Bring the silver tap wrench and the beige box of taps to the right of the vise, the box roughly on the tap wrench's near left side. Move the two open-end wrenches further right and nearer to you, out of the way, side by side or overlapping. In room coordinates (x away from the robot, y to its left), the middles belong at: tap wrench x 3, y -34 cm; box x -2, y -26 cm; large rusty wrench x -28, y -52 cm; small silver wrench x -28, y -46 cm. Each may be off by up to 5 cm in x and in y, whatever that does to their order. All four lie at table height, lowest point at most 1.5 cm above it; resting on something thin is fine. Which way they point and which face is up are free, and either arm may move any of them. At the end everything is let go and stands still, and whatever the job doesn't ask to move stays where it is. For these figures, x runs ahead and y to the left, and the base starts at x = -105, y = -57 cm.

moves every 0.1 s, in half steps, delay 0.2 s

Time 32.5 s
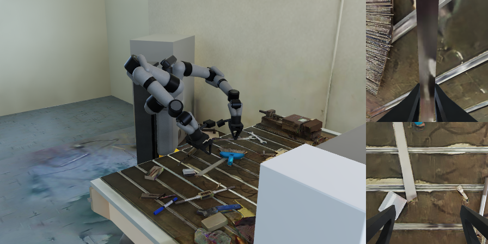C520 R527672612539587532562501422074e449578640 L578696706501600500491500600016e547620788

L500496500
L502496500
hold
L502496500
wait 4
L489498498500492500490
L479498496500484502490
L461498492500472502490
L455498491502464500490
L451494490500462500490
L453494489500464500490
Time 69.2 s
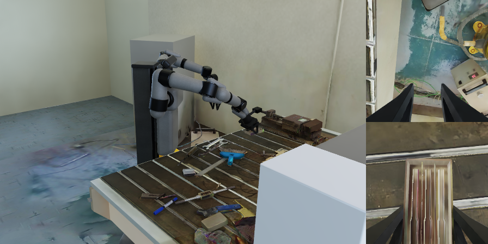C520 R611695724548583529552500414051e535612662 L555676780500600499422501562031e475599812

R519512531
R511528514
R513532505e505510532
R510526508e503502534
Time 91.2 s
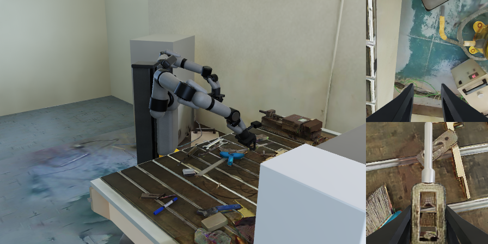C520 R597692668549583527549499413036e507605628 L556676780500600499422501562031e475599812

R538500553500500500490
R548496563
R531492559
R528496557504496501490
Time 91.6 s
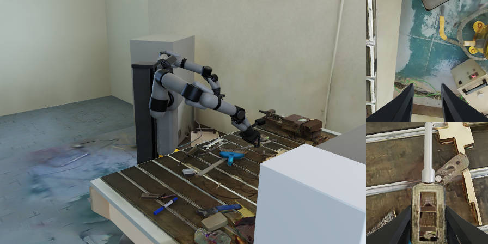C520 R604692677550583526549498413036e515608633 L556676780500600499422501562031e475599812

R538498555
R548496561
R529494559
R525496560
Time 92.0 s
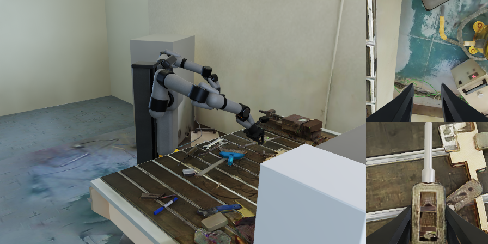C520 R611692686550583527550499413036e523611639 L555676780500600499422501562031e475599812

R537498558
R548494563
R527494560e529498549
R524508556502496500490e527504551
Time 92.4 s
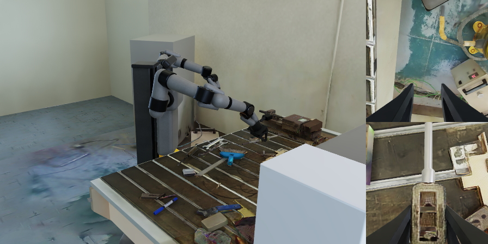C520 R618692696549583528550499413036e529614646 L555676780500600499422501562031e475599812

R536518556
R542520563
R521512559
R508520539
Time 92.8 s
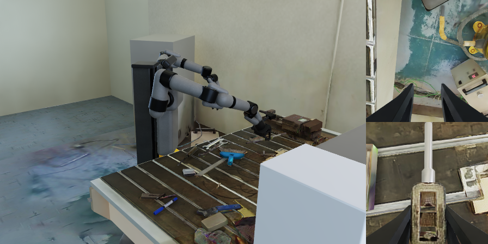C520 R625696704550582527550498413036e535617655 L555676780500600499422501562031e475599812

R506528521
R509532512
R506526519
R504516520
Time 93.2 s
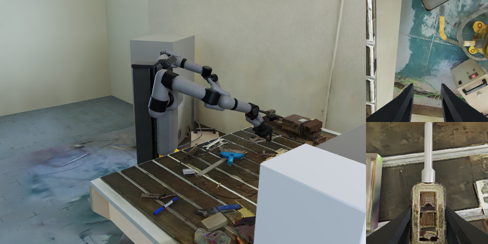C520 R626701708549583528551499414036e537621661 L555676780500600499422501562031e475599812

R504512518e504500520
R505512513e504498520
R503506514
R504500518
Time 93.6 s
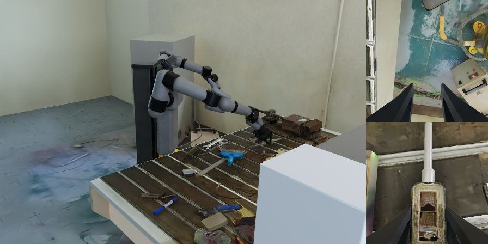C520 R626706709548583527551498414036e538623663 L555676780500600499422501562031e475599812

R504504518
R503508514
R503506514
R502500512
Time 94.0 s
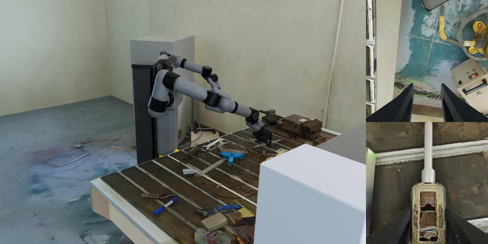C520 R627707710548583528551499414036e539624665 L555676780500600499422501562031e475599812

R502498512
R500498510
R500498510
R500498510
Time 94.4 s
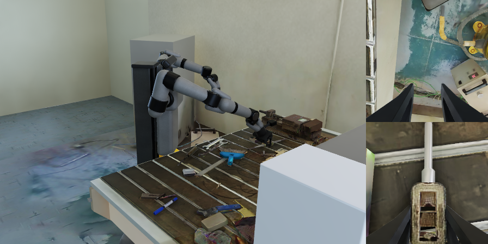C520 R627707710549583528551499414036e539625665 L555676780500600499422501562031e475599812

R502498508
R500498510
R501496506
R500496502
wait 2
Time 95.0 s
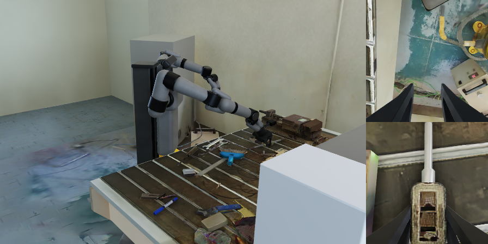C520 R627707711549582529552500414036e539625665 L555676780500600499422501562031e475599812

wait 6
R502498498500500500524
R500498500500500500524
R500498500500500500522
R499500496498500500505
hold
hold
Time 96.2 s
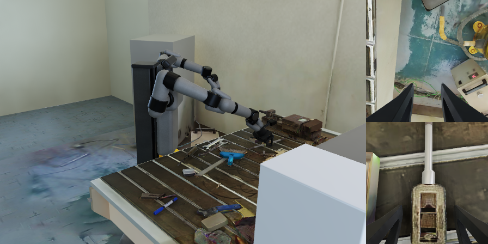C520 R627707712549582530552500414059e539624665 L555676780500600499422501562031e475599812

hold
R493484495
R486468493
R479444488
R475434470
R472422465
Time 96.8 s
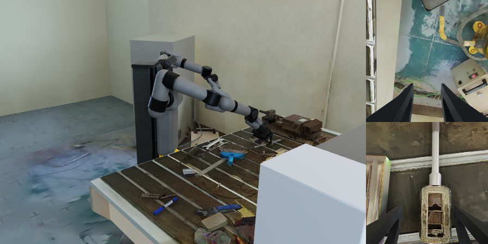C520 R625701713549582531553501415059e537620662 L555676780500600499422501562031e475599812

R468418466
R468416466
R469416468e461424478
R481448477e474448491
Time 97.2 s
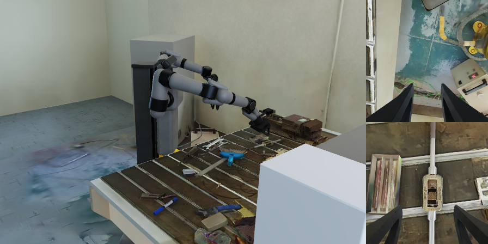C520 R619686709549582531553500415059e533610656 L555676780500600499422501562031e475599812

R496476489
hold
R496500503
hold
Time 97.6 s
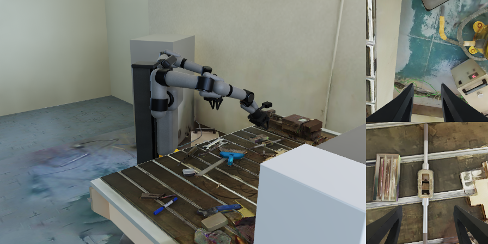C520 R617679705550582528552498414059e529603654 L555676780500600499422501562031e475599812

hold
hold
hold
hold
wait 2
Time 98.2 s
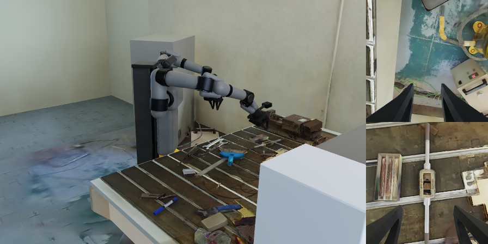C520 R617679705549582529552499414059e529603654 L555676780500600499422501562031e475599812

hold
hold
hold
hold
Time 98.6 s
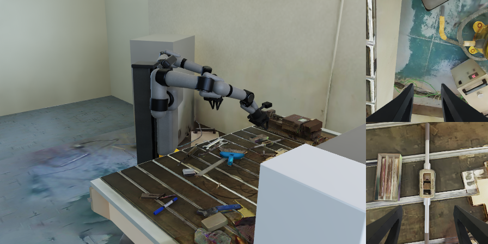C520 R617679705549582529552499414059e529603654 L555676780500600499422501562031e475599812

hold
hold
hold
hold
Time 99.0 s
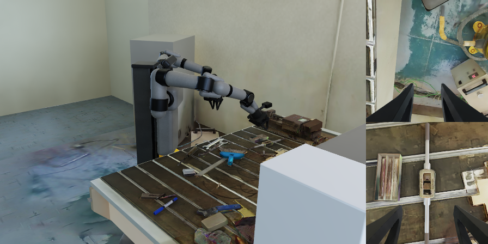C520 R617679705549582529552499414059e529603654 L555676780500600499422501562031e475599812

hold
hold
hold
hold
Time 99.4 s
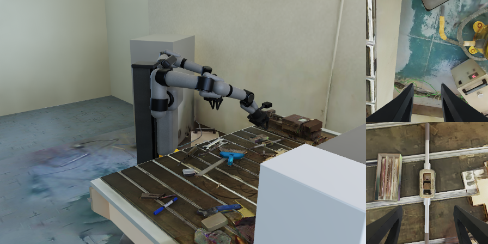C520 R617679705549582529552499414059e529603654 L555676780500600499422501562031e475599812

done
